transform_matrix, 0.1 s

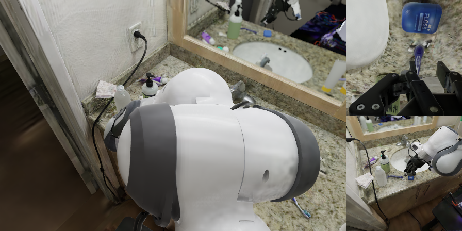R 446 369 67, 27 44 -86, -84 54 1, 36. Camera 3 -1 813, 55 33 -76, 51 -86 -1
matrix: -0.462 -0.843 0.274 0.446 -0.719 0.538 0.440 0.369 -0.518 0.006 -0.855 0.067; gripper: 0.036

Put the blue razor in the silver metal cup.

matrix: -0.449 -0.847 0.283 0.448 -0.716 0.531 0.453 0.369 -0.534 0.001 -0.846 0.067
